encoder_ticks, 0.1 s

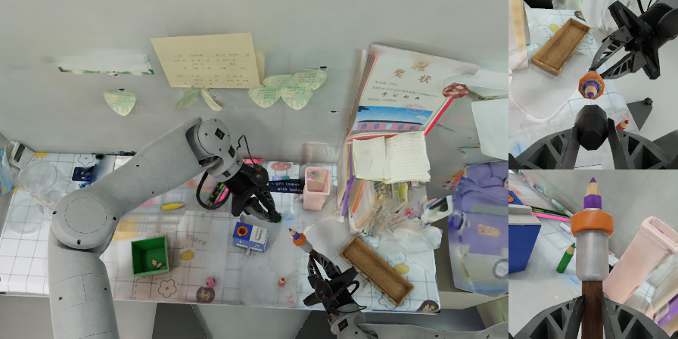R joints -23 -20 -51 -124 28 -9 -59, 333 -160 116, 87 35 -33, 48 -74 46, 15. L joints 0 -70 24 -62 -66 8 -71, 402 -55 204, -42 -61 -67, -90 33 27, 23. Camera 66 -32 1227, 41 2 -91, 4 -100 -1
1788,1816,1468,640,2362,1945,1378,15,2052,1250,2323,1339,1296,2134,1237,23

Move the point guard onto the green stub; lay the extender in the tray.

1815,1857,1459,632,2371,1936,1436,0,2036,1242,2331,1325,1317,2142,1255,9
